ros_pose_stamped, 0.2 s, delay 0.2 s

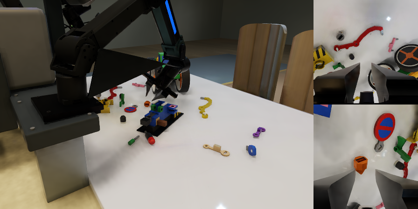R 386 2 50, -21 58 -79, -57 58 58, 30. L 256 277 225, 41 0 -91, 79 50 36, 20. Camera -146 -737 383, 56 74 -37, 79 -61 0
right_pose: {position: {x: 0.3862, y: 0.0024, z: 0.0501}, orientation: {x: -0.321, y: 0.889, z: 0.326, w: 0.001}}
right_gripper: {position: 0.0296}
left_pose: {position: {x: 0.2557, y: 0.2769, z: 0.2248}, orientation: {x: 0.486, y: 0.848, z: 0.106, w: 0.184}}
left_gripper: {position: 0.0196}

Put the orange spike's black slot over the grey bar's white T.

right_pose: {position: {x: 0.3800, y: -0.0073, z: 0.1139}, orientation: {x: -0.314, y: 0.897, z: 0.310, w: 0.021}}
right_gripper: {position: 0.0295}
left_pose: {position: {x: 0.2956, y: 0.2494, z: 0.2303}, orientation: {x: 0.586, y: 0.792, z: 0.073, w: 0.157}}
left_gripper: {position: 0.0253}
